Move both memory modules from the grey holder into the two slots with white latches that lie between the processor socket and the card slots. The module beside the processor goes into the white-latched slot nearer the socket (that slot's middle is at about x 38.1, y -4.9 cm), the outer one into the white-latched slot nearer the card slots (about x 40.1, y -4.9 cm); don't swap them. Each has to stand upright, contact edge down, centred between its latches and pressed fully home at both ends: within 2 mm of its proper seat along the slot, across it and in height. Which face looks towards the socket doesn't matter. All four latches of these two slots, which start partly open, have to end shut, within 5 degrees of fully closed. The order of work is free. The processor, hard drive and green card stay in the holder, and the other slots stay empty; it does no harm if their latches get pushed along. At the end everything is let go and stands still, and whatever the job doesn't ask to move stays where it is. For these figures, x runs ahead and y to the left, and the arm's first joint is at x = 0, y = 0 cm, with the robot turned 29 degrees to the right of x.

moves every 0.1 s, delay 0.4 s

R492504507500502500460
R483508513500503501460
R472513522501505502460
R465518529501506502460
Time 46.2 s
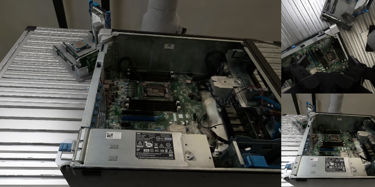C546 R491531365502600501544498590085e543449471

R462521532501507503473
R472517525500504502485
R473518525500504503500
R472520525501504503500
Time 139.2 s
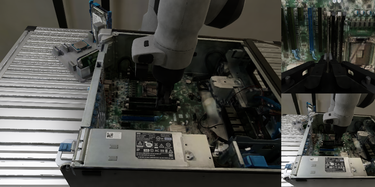C546 R522601338500600500499500600002e529448405

R498509500
R498509500
R498509500
R498509500
R498509500
R498509500
R499506500
R500503500
R500501500
R500499500
R500499500500500500514
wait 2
R501499500500500500494
R504499501500499500490
R505500501500499500490
R505500501
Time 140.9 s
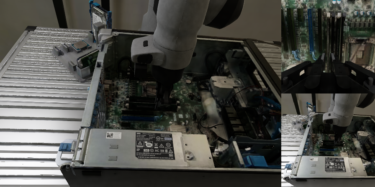C546 R521602338500600500500500600014e529448405

R505500501
R505500501
R504499501
R502499501
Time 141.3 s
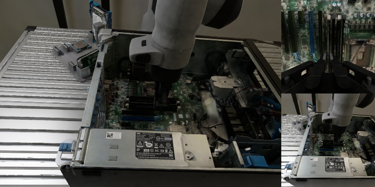C546 R521601338500600499500501600006e529448405

hold
hold
hold
hold
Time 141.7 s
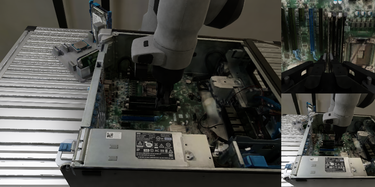C546 R522601338500600500499500600006e529448405

hold
hold
hold
R500498501
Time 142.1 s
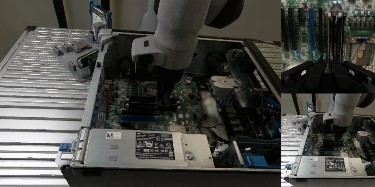C546 R522601338500600500499500600006e529448405

R500497501
R500495501
R500493501
R500490501
R500489502
R500486502
R499485502
R499481502
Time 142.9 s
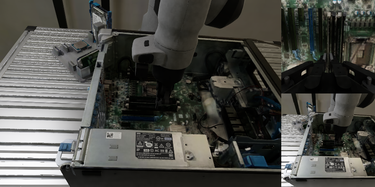C546 R522601338500600500499500600006e529448406

R499478502
R502480503
R506483503
R511491506500500499540
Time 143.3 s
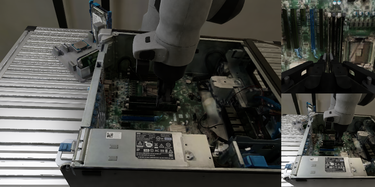C546 R522599338499600500499500600006e529447408

R514497507501500499540
R513504508501500499540
R511508506501500499528
R509509504500500499517
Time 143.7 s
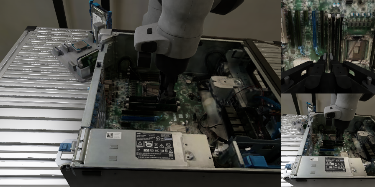C546 R523594338500600499499501600006e528445413

R506510501500501499505
R505512498
R503512496
R503514495
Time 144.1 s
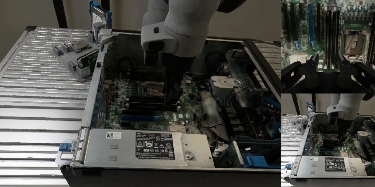C546 R526595340500600501498499600043e528445414

R502515495
R502514495
R501513495
R501511495
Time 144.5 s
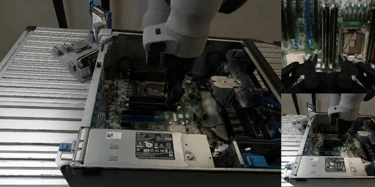C546 R527595341500600501498499600046e529445413

R500509494
R500507494
R500507494
R500506494
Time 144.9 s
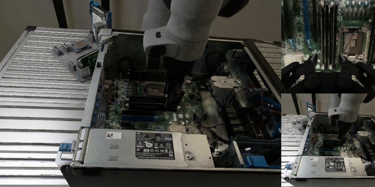C546 R528598341500600501499499600046e529446411

R500506494
R500506494
R499505495
R499503496
R499501496
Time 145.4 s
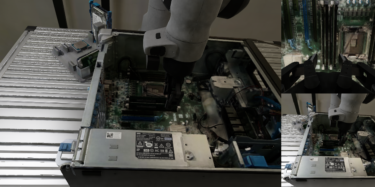C546 R528598341500600501500499600046e530446410

R500499498
hold
hold
hold
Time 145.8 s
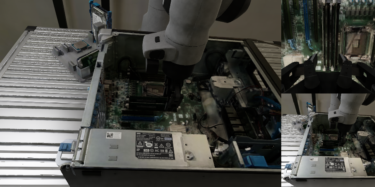C546 R528600341501600500500500600046e530447409

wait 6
R500499501500500500484
R500499501500500500484
R500499501500500500484
hold
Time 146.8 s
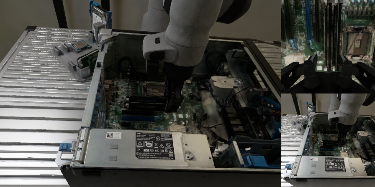C546 R528600340500600500499500600046e530447408

hold
hold
hold
hold
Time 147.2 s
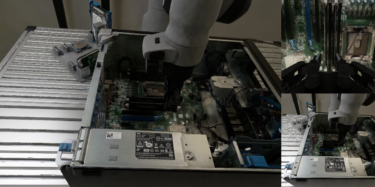C546 R528600340500600500499500600030e530447408

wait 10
R500499500500500500510
R500499500500500500510
R500496500500500500510
R500493500
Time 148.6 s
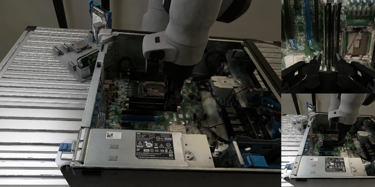C546 R528600340501600500499500600030e530447408

R499488500
R499483500
R504479500
R510477501
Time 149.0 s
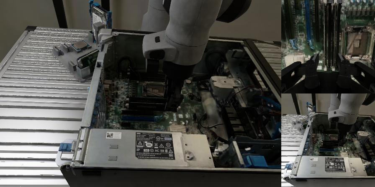C546 R528599340501600500499500600040e530447409

R523484502499501501474
R533492504499501501474
R533499504500500500474
R530509504501500500489
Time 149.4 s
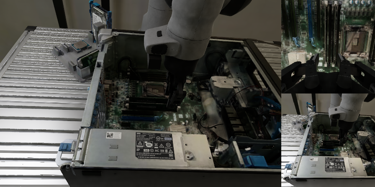C546 R528596340501600500499500600040e529445412

R523514502
R519517501
R517519499
R512521497
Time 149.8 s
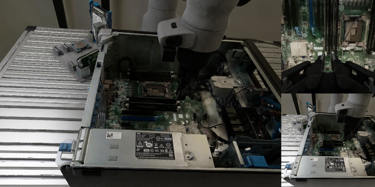C546 R536591340501600500499500600013e529444417

R509522495
R506522494
R505519494
R504518493
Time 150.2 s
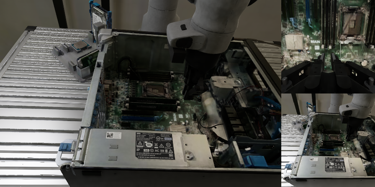C546 R540593342501600501498499600014e530444417

R503518493
R502517492
R502516493
R502514492
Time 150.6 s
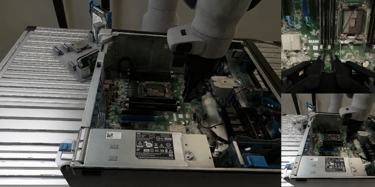C546 R541596343500600501498499600014e532445414

R503513492
R503512492
R503511492
R503511492
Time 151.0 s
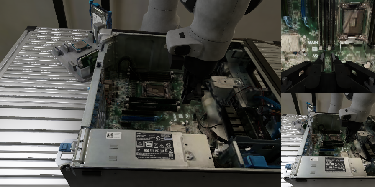C546 R541598343500600501499499600014e532446412

R503510493
R503508494
R503505496
R502502498
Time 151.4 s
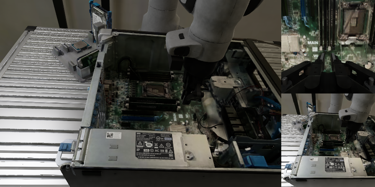C546 R541598342501600500500500600014e533446411

hold
R499497500
R498496501
R498497501
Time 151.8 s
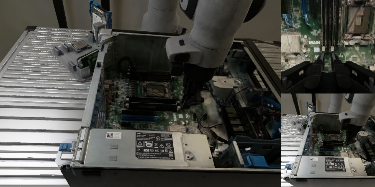C546 R541601341501600501499499600014e534447408

R498497501
R498497501
R499497501
R499497502
R500497502
R500497502
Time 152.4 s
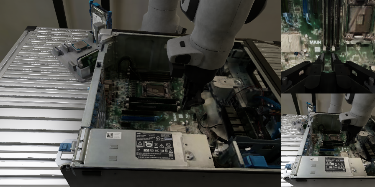C546 R542601340501600501499499600014e534448407

R501497502
R500498503
R500499503
R500500504
R500500503
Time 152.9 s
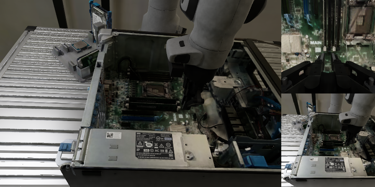C546 R541601340501600500499500600014e534448407

hold
hold
hold
hold
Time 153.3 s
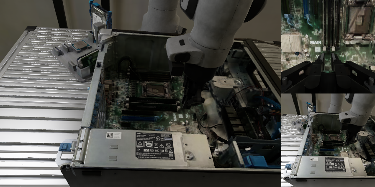C546 R541601341501600500499500600014e534447408

R498500500
R496501500
R494501500
R493501500
R492501500
R491500500
R491500500
R490500500
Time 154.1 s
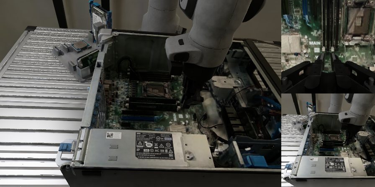C546 R541601341501600500499500600014e534447408

R490500500
R490500499
R490500499
R491500499
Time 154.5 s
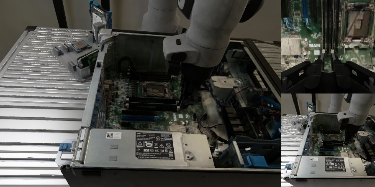C546 R539601341500600500499500600014e533447408

R491500499
R491500499
R491500499
R491500499
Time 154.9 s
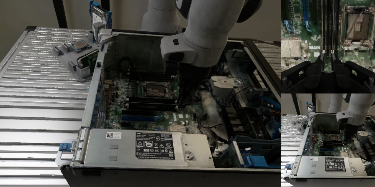C546 R538601341500600500499500600014e533447408

R491500499
R491500499
R491500499
R491500499
R491500499
R491500499
R491500499
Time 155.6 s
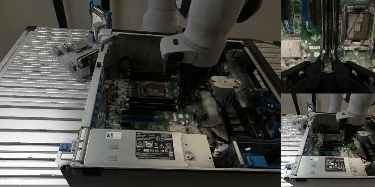C546 R538601341501600500499500600014e533447408

R491500499
R491500499
R498500499
R504500499
R510498499
R515497499
R517490499
R517483500
R513474500
R508467499
R491470499
R474476500
R463484501
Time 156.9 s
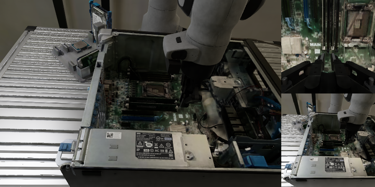C546 R540598341501600500499500600014e532446410

R455493502500500504500
R452498502500499506500
R455501502500499507500
R456501501500499508500
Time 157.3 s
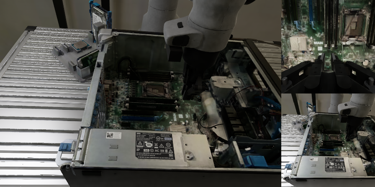C546 R539591340502600500499500600014e530444418

R456501500500499508500
R458501498500499508500
R457502497500500507500
R455503496500500506500
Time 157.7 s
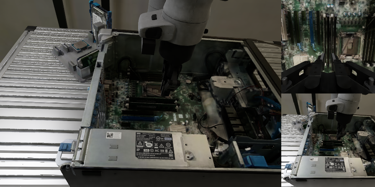C546 R522589341498600500500500600014e526443421

R456503494500500505500
R462512492499499504500
R471519490499499504500
R479526490500499504500
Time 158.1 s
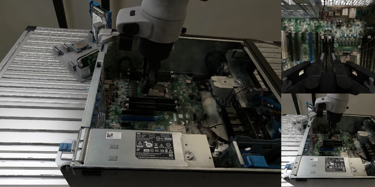C546 R509589342492600500500500600014e523443421

R484529490501498504500
R487528489501498503500
R487524488500498503500
R490519488
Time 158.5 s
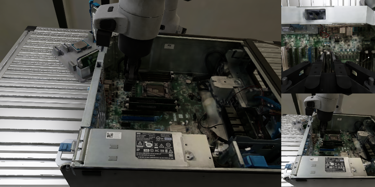C546 R498589343491600499501501600014e521443420

R494517489
R497517490
R498515490
R499516490
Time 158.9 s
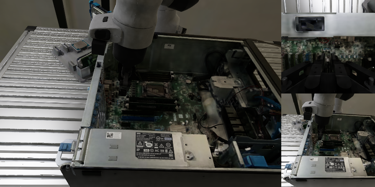C546 R495594343490599500500500600014e521445414

R499516490
R499515489
R499515489
R499513489
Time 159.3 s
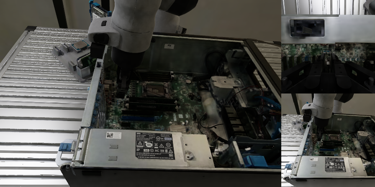C546 R494596343489599500500500600014e521446411

R500512489
R500511489
R500510489
R500510489
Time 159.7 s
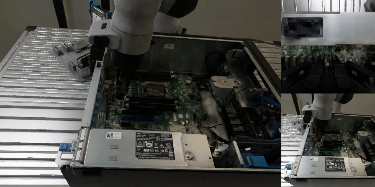C546 R494598343489599500500500600014e521446410

R500510491
R500509494
R500506497
R500502499
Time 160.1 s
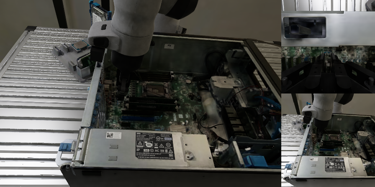C546 R494598342489599499499501600014e521447409

hold
R500496501
R501496501
R501496502
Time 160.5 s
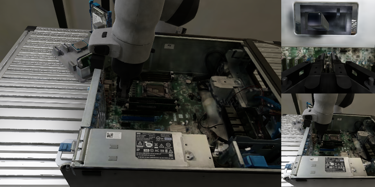C546 R494601340488599500498500600014e522449405

R502496502
R502496502
R502496502
R502496502
R502497502
R502498503
R502499504
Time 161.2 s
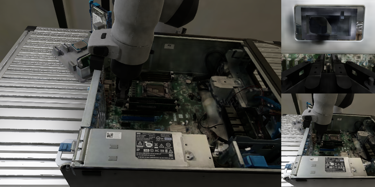C546 R494602340488599500499500600014e522449404

R501500504
R501500502
R500500501
hold
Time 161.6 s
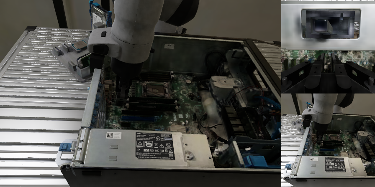C546 R494601340488599499499501600014e522449405

hold
R500501500
R501501500
hold
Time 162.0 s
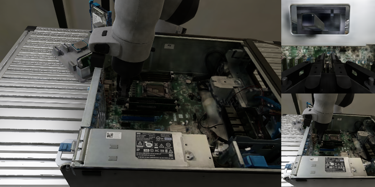C546 R494601341488599499499501600014e522448405

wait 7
R502502500
R502502500
R503502500
R504502500
R505501500
R505501499
R505501499
R505501500
R505501500
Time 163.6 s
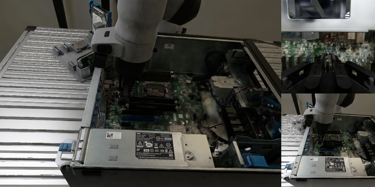C546 R496601341488599499499500600014e522448405

R506501500
R506500500
R508500500
R508500500
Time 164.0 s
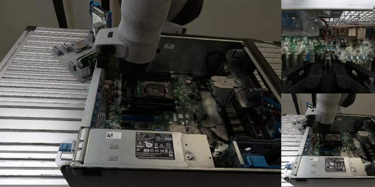C546 R497601341488599500499500600014e523448405

R508500500
R508500500
R508500500
R508500500
